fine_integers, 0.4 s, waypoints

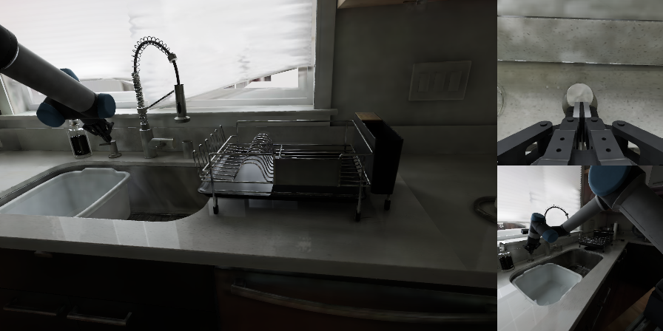R 685 535 89, 45 23 -86, 47 -88 1, 1. Camera 105 -602 395, 74 56 -37, 59 -81 -5
68503,53528,8853,-28329,-7034,-7751,122

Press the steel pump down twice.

68278,53561,9924,-28409,-7062,-7595,0
